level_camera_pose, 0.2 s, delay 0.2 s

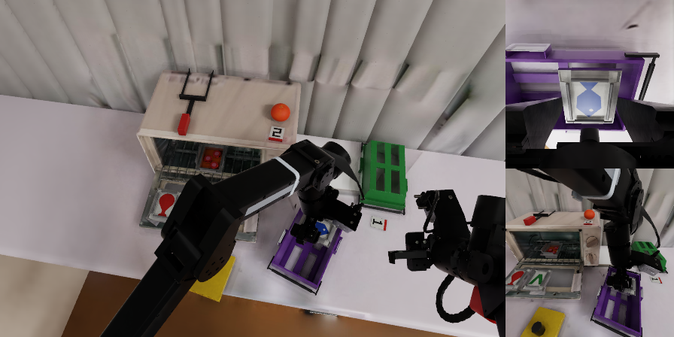R 295 578 206, -2 87 50, -100 0 -6, 30. L 149 734 306, 24 96 -13, 47 0 88, 66. Camera 793, 0 84 53, 100 0 0
R574645302498587550400500494030 L537683326524596487547500588066

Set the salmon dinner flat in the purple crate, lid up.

R574645302498586550400500494030 L537688326524596487547501588063
